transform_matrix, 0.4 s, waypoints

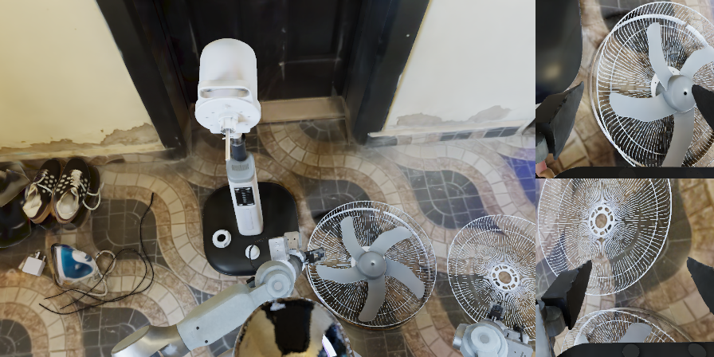R 174 -592 264, 25 -52 -82, -84 31 -45, 78. L 419 -101 244, 46 -38 -81, -9 -92 38, 87. Camera 45 19 1564, 43 -1 -91, -7 -100 -2
right matrix: -0.491 -0.836 0.245 0.174 -0.793 0.312 -0.524 -0.592 0.362 -0.452 -0.816 0.264; gripper: 0.078
left matrix: 0.885 -0.090 0.457 0.419 0.100 -0.921 -0.376 -0.101 0.455 0.378 -0.806 0.244; gripper: 0.087

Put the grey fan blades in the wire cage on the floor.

right matrix: -0.055 -0.928 0.368 0.257 -0.919 -0.096 -0.382 -0.496 0.390 -0.359 -0.848 0.206
left matrix: 0.885 -0.091 0.457 0.419 0.100 -0.921 -0.377 -0.101 0.455 0.379 -0.806 0.244; gripper: 0.088
